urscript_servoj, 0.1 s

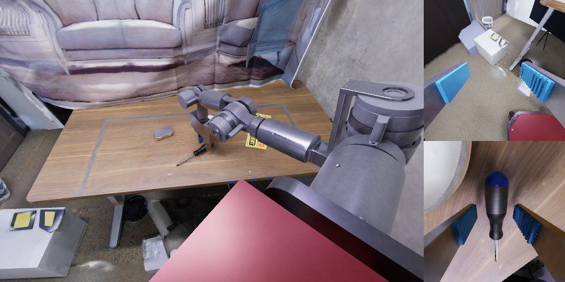R joints 165 -83 83 -6 9 -70 -86, 470 -508 39, 0 -1 -100, -98 20 0, 53. L joints -78 -89 105 -100 19 44 -23, 458 376 48, 72 1 -69, 1 -100 -1, 74. Torso joints 333. Base. Head -49 49. Camera 31 -58 771, 44 -50 -75, -75 -66 0
servoj([2.8870, -1.4499, 1.4469, -0.1040, 0.1496, -1.2141, -1.5052]) # right
rq_move(72) # right
servoj([-1.3539, -1.5540, 1.8347, -1.7513, 0.3311, 0.7675, -0.3991]) # left
rq_move(0) # left
set_torso([0.333])
set_base([0.000, 0.000, 0.0000])
set_head([-0.8505, 0.8479])

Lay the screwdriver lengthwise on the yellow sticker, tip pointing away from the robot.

servoj([2.8882, -1.4505, 1.4783, -0.1015, 0.1171, -1.2230, -1.5052]) # right
servoj([-1.3533, -1.5540, 1.8359, -1.7738, 0.3287, 0.7866, -0.3992]) # left
set_torso([0.329])
set_base([0.000, 0.000, -0.0006])
set_head([-0.8480, 0.8481])
